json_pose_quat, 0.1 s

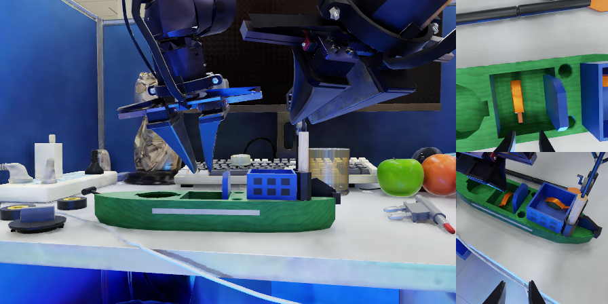R 256 -83 131, 75 30 -58, 38 -93 0, 17. L 391 18 81, 28 -17 -94, -16 -98 13, 17. Camera -33 -16 111, 100 0 -4, 0 -100 0
{"right": {"position": [0.256, -0.083, 0.131], "rotation": [0.086, -0.873, -0.171, -0.449], "gripper": 0.017}, "left": {"position": [0.391, 0.018, 0.081], "rotation": [0.075, 0.983, -0.072, 0.149], "gripper": 0.017}}

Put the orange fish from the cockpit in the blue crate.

{"right": {"gripper": 0.016}, "left": {"position": [0.390, 0.026, 0.079], "rotation": [0.051, 0.988, -0.026, 0.141], "gripper": 0.016}}
